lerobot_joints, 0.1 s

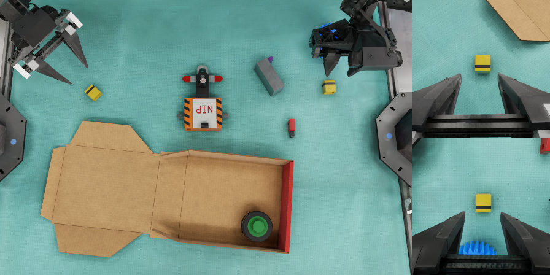R joints -49 0 42 15 66 -148, 138 -286 72, -37 -2 -93, -1 100 -1, 41. L joints 68 4 51 -48 63 143, 141 266 66, -46 -53 -71, -75 66 -1, 43. Camera -160 13 786, 22 -2 -98, -1 -100 2
{"right_j1.pos": -49.0, "right_j2.pos": -0.1, "right_j3.pos": 41.9, "right_j4.pos": 15.2, "right_j5.pos": 66.3, "right_j6.pos": -147.8, "right_grip.pos": 62, "left_j1.pos": 68.3, "left_j2.pos": 3.5, "left_j3.pos": 51.2, "left_j4.pos": -47.9, "left_j5.pos": 63.2, "left_j6.pos": 143.2, "left_grip.pos": 66}

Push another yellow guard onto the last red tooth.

{"right_j1.pos": -49.0, "right_j2.pos": 0.1, "right_j3.pos": 41.5, "right_j4.pos": 15.6, "right_j5.pos": 66.4, "right_j6.pos": -148.3, "right_grip.pos": 64, "left_j1.pos": 68.3, "left_j2.pos": 3.5, "left_j3.pos": 51.2, "left_j4.pos": -47.9, "left_j5.pos": 63.2, "left_j6.pos": 143.2, "left_grip.pos": 67}
